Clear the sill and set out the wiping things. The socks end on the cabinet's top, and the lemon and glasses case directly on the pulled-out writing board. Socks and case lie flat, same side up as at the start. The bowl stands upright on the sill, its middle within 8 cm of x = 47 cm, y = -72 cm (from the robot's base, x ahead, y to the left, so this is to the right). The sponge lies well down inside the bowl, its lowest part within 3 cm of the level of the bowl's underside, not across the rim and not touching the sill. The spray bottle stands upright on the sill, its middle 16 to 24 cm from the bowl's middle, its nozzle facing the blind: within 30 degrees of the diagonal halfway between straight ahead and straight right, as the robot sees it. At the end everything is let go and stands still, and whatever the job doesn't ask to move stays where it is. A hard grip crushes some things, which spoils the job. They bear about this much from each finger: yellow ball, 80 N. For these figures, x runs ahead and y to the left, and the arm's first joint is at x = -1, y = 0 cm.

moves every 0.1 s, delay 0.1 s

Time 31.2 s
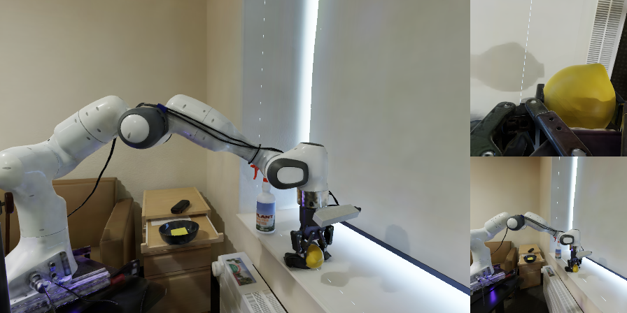C508 R559608427505600498408504461062e440508426

R453491531500504501490
R456487523500503502490
R452485521500503502490
R451485520500504502490
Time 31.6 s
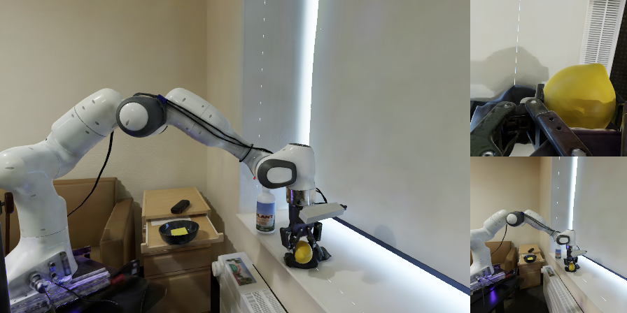C508 R552609436506600498407505464062e436501429

R447487522500504501490
R453489519500504501490
R451489521499504501490
R450489522499504501490
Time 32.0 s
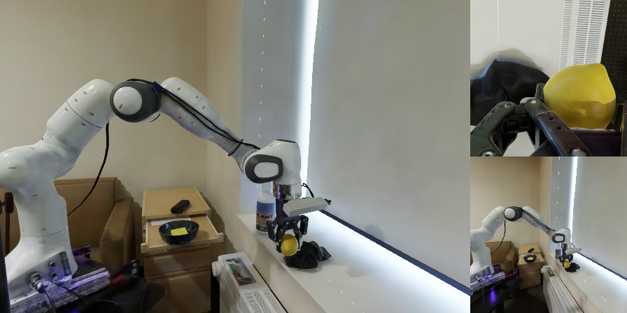C508 R543607443505600499406504467062e431491431

R448488524499504501490
R455489519499503500490
R454489520499503500490
R453489521500504500490
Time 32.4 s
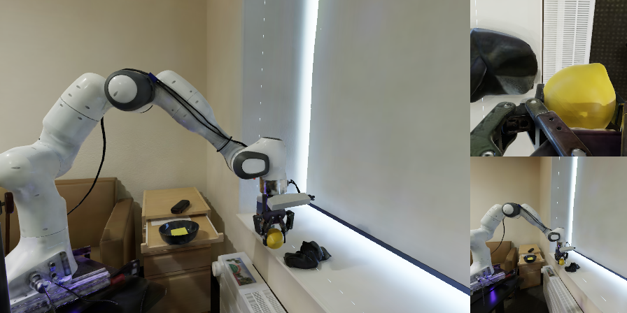C508 R533606451505600498405504469062e426484434

R451489524500505500490
R457490519500504500490
R457490521499504500490
R457491523499504500490
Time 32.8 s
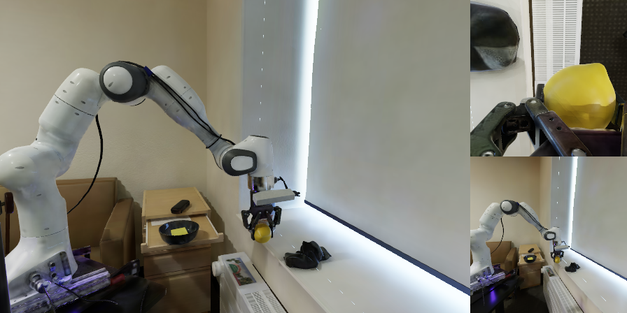C508 R523605459505600498404504473062e420479437

R455491527499504500490
R461492522499503500490
R461492523500503500490
R461492524500504500490
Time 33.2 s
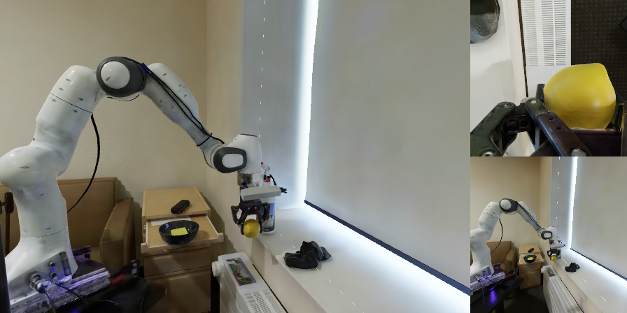C508 R515604468504600498403504476062e416475440

R459493527500505500490
R464493522500504500490
R465494525500504500490
R465494528500504499490
